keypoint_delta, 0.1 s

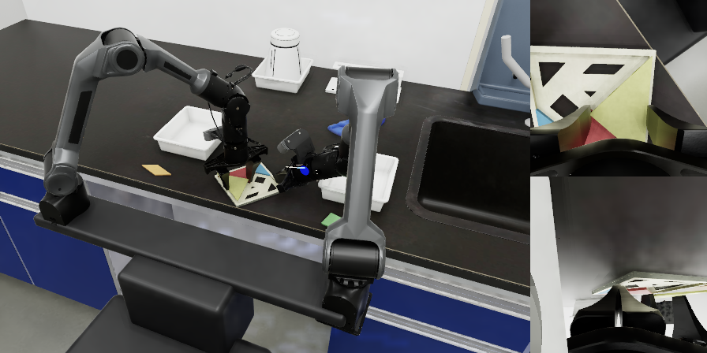R 36 708 890, -68 58 44, -58 -6 -81, 0. L -68 705 875, 0 100 0, -87 0 -49, 58. Camera 730, 0 62 78, 100 0 0

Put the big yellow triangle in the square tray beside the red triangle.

R501503499502504499502504499 L502508500506500501498500496
